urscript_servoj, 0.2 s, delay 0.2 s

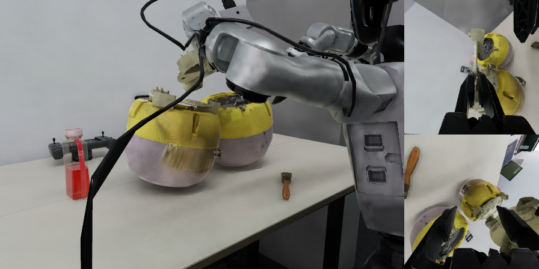R joints -112 -65 69 -28 11 6 55, 262 23 254, 38 58 -72, 12 74 66, 71. L joints -63 99 -30 -4 -49 -15 -45, 315 146 343, 60 -76 -25, -52 -14 -84, 4. Camera -239 652 319, 74 -64 -21, -65 -76 0
servoj([-1.9608, -1.1391, 1.2019, -0.4857, 0.1985, 0.1071, 0.9641]) # right
rq_move(34) # right
servoj([-1.0964, 1.7365, -0.5268, -0.0655, -0.8489, -0.2534, -0.7861]) # left
rq_move(242) # left

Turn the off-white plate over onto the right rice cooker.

servoj([-2.0067, -1.2897, 1.0431, -0.5117, -0.2742, -0.2092, 0.8034]) # right
rq_move(11) # right
servoj([-1.1251, 1.7058, -0.5003, 0.0681, -1.0417, -0.2534, -0.9794]) # left
rq_move(255) # left
